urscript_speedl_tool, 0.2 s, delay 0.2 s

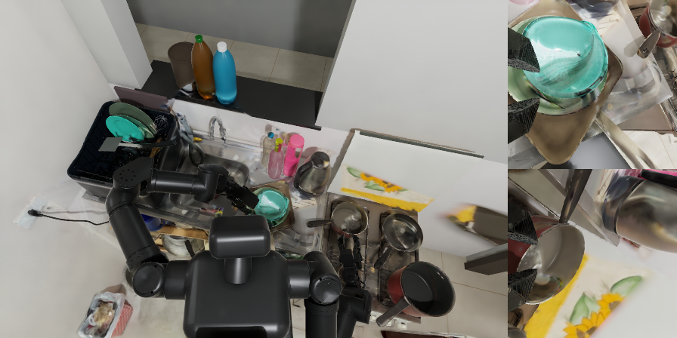R 457 1261 366, 19 39 90, 90 -43 0, 32. L 16 1174 471, 45 89 -1, -54 26 -80, 33. Camera 1323, 1 87 49, 100 -2 0

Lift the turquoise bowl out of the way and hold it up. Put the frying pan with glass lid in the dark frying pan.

speedl(in_tool([-0.048, 0.237, 0.144, -0.02, -0.56, 0.01]), a=5) # right
rq_move(155) # right
speedl(in_tool([0.110, 0.035, 0.065, 0.06, 0.01, -0.81]), a=5) # left
rq_move(156) # left
